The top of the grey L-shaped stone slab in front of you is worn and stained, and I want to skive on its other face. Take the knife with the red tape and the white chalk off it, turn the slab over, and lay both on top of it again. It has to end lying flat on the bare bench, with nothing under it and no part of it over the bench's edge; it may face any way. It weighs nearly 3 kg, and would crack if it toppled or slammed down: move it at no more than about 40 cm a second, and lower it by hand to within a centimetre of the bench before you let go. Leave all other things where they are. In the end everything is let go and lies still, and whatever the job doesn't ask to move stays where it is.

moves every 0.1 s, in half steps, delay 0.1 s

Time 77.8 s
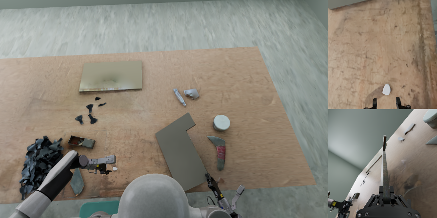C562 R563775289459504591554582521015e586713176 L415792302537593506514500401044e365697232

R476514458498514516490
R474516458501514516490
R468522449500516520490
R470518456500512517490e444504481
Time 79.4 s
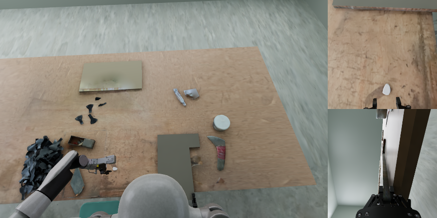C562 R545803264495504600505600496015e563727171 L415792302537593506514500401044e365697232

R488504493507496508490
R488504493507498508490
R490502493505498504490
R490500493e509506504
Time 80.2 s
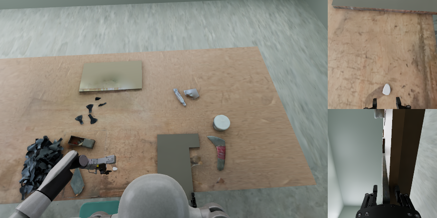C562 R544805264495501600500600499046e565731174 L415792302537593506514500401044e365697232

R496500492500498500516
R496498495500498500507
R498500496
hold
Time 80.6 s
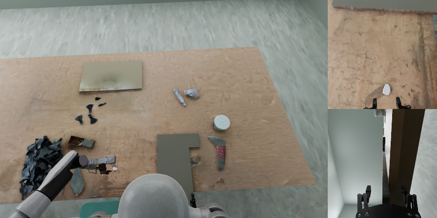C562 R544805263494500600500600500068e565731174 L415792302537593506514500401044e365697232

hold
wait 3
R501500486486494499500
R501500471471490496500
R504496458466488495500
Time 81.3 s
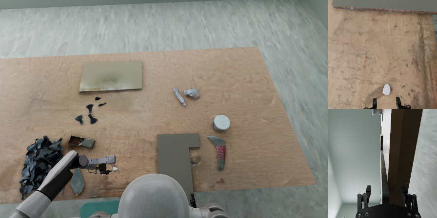C562 R543805262491507599501600493068e568727173 L415792302537593506514500401044e365697232

R504494458466486495500
R498478472474480495500
R493460482481474496500
R487450491484468495500e586418531
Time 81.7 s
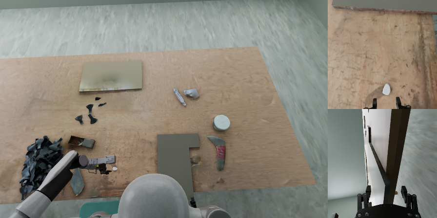C562 R543802256479528594507596473068e579711173 L415792302537593506514500401044e365697232

R485444494485466497500e680444620
R490464497491480498500
R482488491494486501500e563494553
R495500496
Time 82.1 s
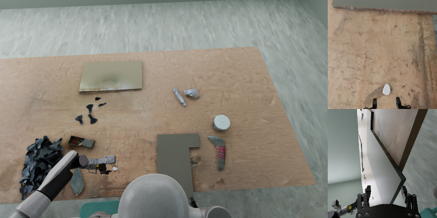C562 R541794255465535587514593467068e601702186 L415792302537593506514500401044e365697232

hold
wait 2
R489500505500504500500
R477500508500508500500
R475498514502508501500e499528502
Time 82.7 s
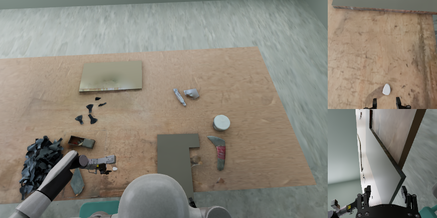C562 R539795255466537587514593466068e601703186 L415792302537593506514500401044e365697232

R480498517502508501500e511530513
R483498520
R490498520
R493498522e519520524
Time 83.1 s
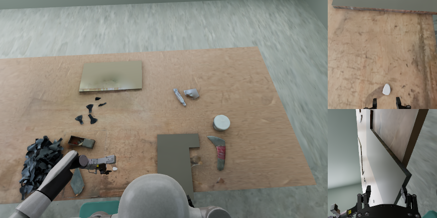C562 R536794258470536588512593466068e601708187 L415792302537593506514500401044e365697232

R492498528e525524531
R490496535
R490490535
R491490536
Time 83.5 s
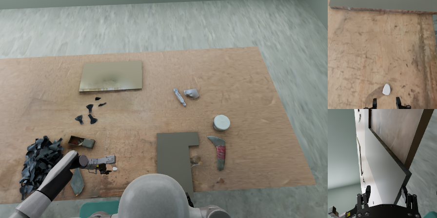C562 R534795262470538588512593464069e604711191 L415792302537593506514500401044e365697232

R491490536e515522526
R490490537e518524530
R488490536
R491490536
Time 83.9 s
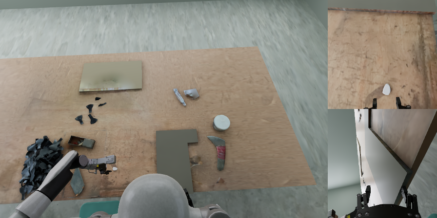C562 R532795267470538588512593464070e606715194 L415792302537593506514500401044e365697232

R491492536
R490490535
R490488535e505518516
R502466538511496495500e517502525
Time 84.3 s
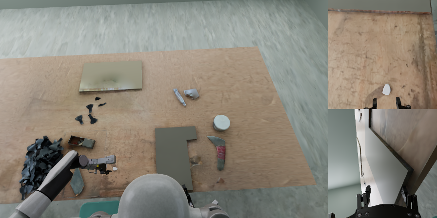C562 R531795272470538588512593464070e607717196 L415792302537593506514500401044e365697232

R514444542518492489500
R516450556523492485500
R512474561520492483500
R511480555518494486500
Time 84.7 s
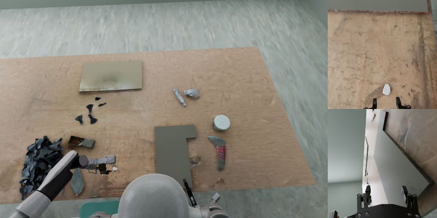C562 R533787281468530590522595476070e610717201 L415792302537593506514500401044e365697232

R510478557521492485500
R512476565523490482500
R513480557519492484500
R513480557519494484500
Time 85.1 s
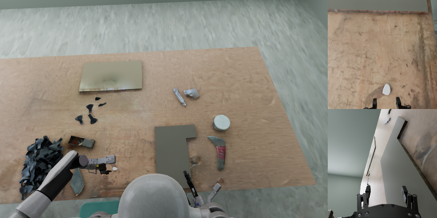C562 R535783293466520592533594491070e612720206 L415792302537593506514500401044e365697232

R513480564522492484500
R511480555519492487500
R513480557519492484500
R512482558520492483500e501514516
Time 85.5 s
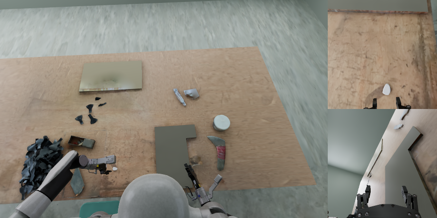C562 R537779304463512592543590506070e614722211 L415792302537593506514500401044e365697232

R511480555518494486500e499516512
R509490531510498493500
R505490526509498494500
R506492529509496492500
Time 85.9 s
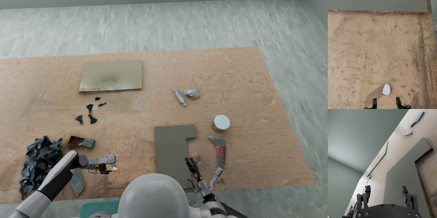C562 R539776313460506592550585516070e614724213 L415792302537593506514500401044e365697232

R506490529509496492500
R505492524508498493500
R506494519506498495500
R505494516505498496500
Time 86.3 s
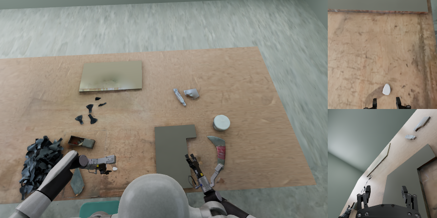C562 R539774318458503591553582522070e614726216 L415792302537593506514500401044e365697232

R504494515505498496500
R504494515505498496500
R504494515506498495500
R502496511505498496500
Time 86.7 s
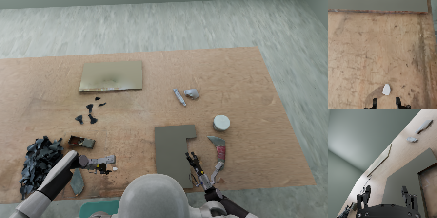C562 R540773320457501590555580525070e615726217 L415792302537593506514500401044e365697232

R501498506
hold
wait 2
R496500502e502500504
R484502505498494499500e505498516
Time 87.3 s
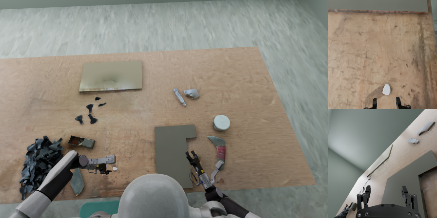C562 R540773321457500590556579526070e615726218 L415792302537593506514500401044e365697232

R469504509495486496500e512494534
R457504511493480492500e518486550
R450506511491476488500e520478564
R451510509489474482500e521468573
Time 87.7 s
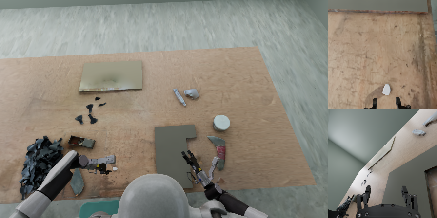C562 R533775322447506585556578529070e617724225 L415792302537593506514500401044e365697232

R461514509489474475500e522454575
R481520506489476467500e518440573
R510526507488478462500e514424565
R542528511489484455500e512410551
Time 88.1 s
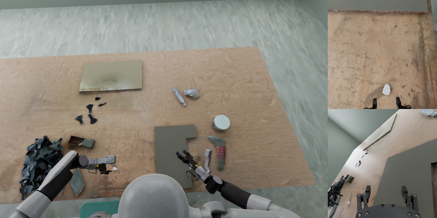C562 R527780323437527573565569532070e621714239 L415792302537593506514500401044e365697232

R575526516489492447500e507400535
R606518518489500447500e501396516
R633506521492508447500e495398494
R651496517493514448500e491404476
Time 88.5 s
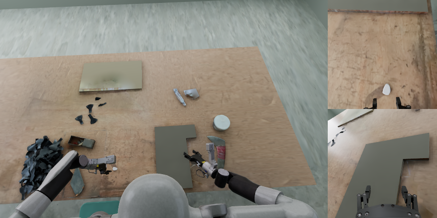C562 R545787325449556566585544528070e622695245 L415792302537593506514500401044e365697232

R658482511494520454500e487412461
R658472504496524458500e482424450
R647466496497526463500e481438444
R629464490497526470500e481452444
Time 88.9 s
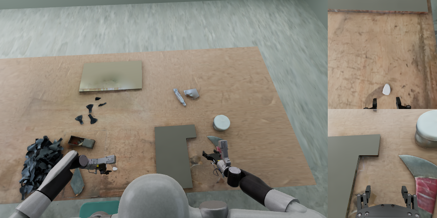C562 R577785325480571567598515513070e619678238 L415792302537593506514500401044e365697232

R605468485498522479500e482464450
R575474486498518486500e487476461
R544484490499512492500e492488474
R514490498e495496489
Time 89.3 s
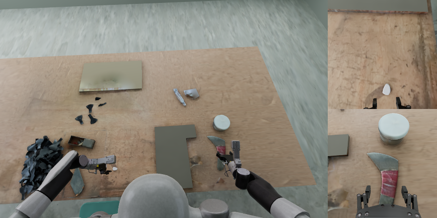C562 R596780322501575567600501498070e616672229 L415792302537593506514500401044e365697232

hold
hold
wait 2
R502512501492502501500 L503508500498506509500
R502524504482504501500 L507516500498512516500
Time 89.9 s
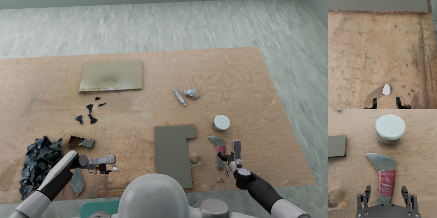C562 R597780322502575566600500497070e616672228 L415792302536593505514500401044e365697233

R501524508482504501500 L511516498498516516500
R498524509483504503500 L511516495498516516500
R500528507480506503500 L511518495500516517500e505504534
R498524509483506503500 L511518495499514514500e503510530
